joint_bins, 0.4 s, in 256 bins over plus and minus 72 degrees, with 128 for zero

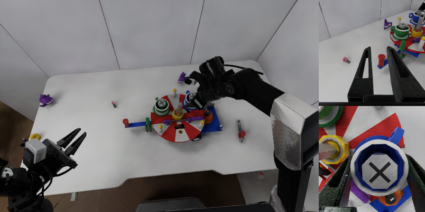R joints 24 121 -109 46 12 -18, 416 -101 133, 35 37 -86, 73 -69 0, 56. L joints 23 79 -8 -74 -62 -2, 267 286 221, 77 -64 0, -64 -77 0, 18. Camera 73 61 688, 51 -5 -86, -9 -100 0

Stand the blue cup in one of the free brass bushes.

128 128 133 123 128 128 112 128 128 128 128 128 128 47
